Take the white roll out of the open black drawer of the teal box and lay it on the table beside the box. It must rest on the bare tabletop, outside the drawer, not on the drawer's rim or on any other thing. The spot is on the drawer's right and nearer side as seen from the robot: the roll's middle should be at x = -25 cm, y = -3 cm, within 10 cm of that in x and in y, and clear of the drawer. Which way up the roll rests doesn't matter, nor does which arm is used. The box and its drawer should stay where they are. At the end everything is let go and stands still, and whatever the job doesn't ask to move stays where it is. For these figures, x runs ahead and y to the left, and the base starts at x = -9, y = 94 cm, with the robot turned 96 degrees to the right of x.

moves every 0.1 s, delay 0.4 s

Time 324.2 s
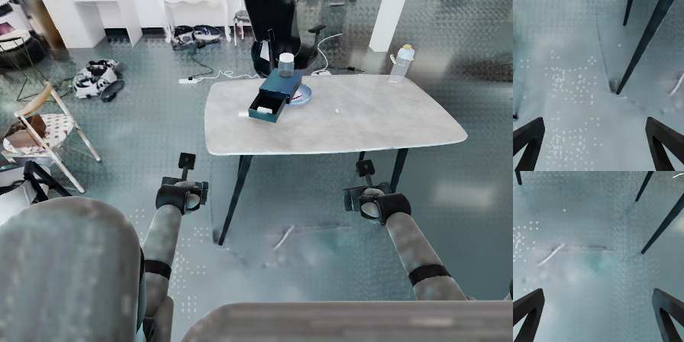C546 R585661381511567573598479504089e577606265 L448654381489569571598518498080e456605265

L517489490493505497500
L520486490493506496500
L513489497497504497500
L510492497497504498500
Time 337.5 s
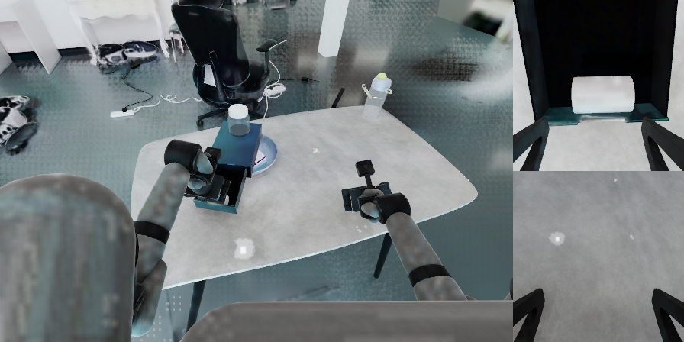C546 R585661381511568573598479505089e577606265 L469648368508594532597500476077e452597277

L502513499e498493504
L503510501e497493505
L500507500499500500500
L498504503
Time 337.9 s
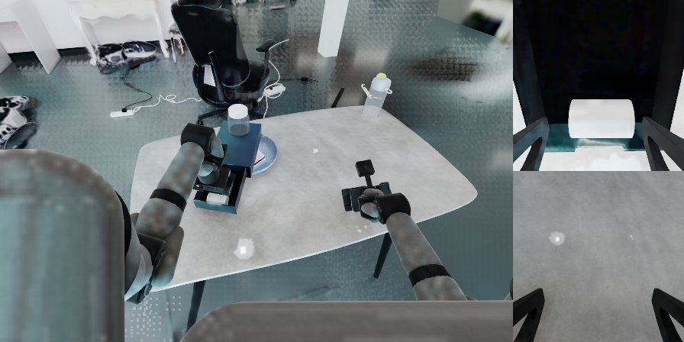C546 R585661381511568573598479505089e577606265 L470651373504597522597501478077e457589289

L500505503499500500500
L501506501
L503502501
L503499502
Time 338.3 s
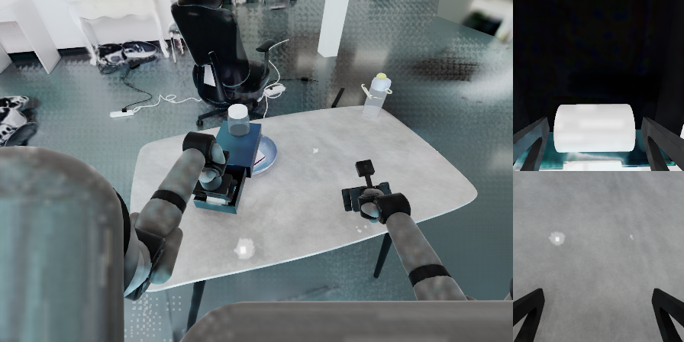C546 R585661381511568573598479505089e577606265 L471656373505598521597500478077e457588289

L503499501
L503499501
L503499501
L503499501
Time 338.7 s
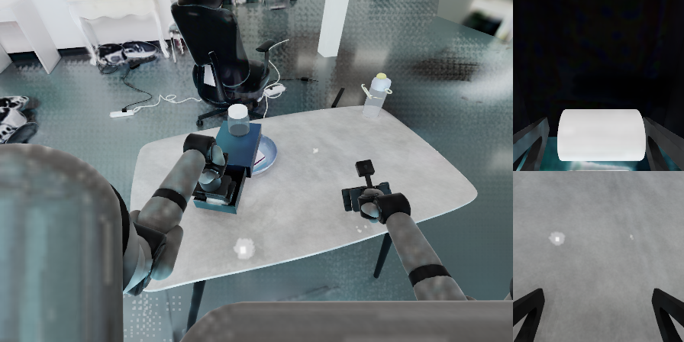C546 R585661381511568573598479505089e577606265 L470658373504598520598500478077e457587291

L502499500
hold
hold
hold
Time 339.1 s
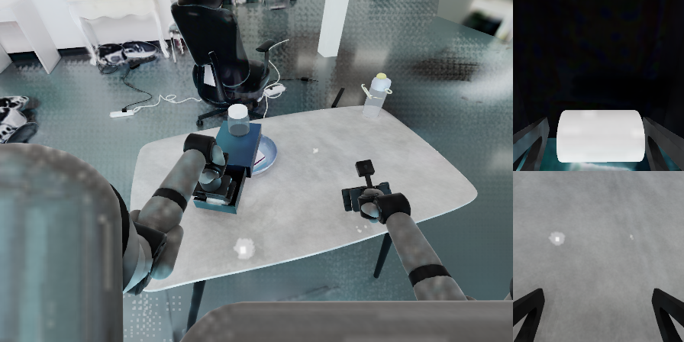C546 R585661381511568573598479505089e577606265 L471658373504598520598500478077e457587291

L500499500500500500460
L500500500500500500460
L500499500500500500472
L500499500500500500481
L500499500500500500481
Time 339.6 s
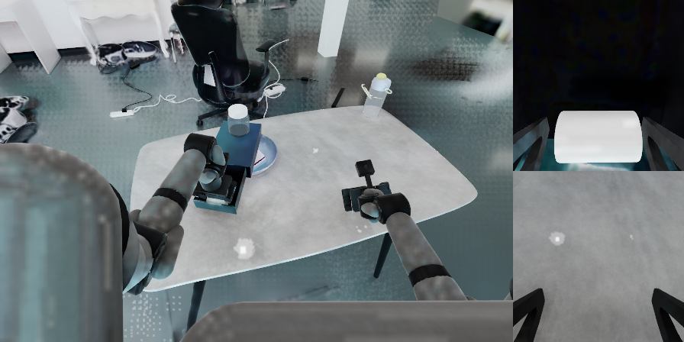C546 R585661381511568573598479505089e577606265 L471658373505598520597500478064e457587291

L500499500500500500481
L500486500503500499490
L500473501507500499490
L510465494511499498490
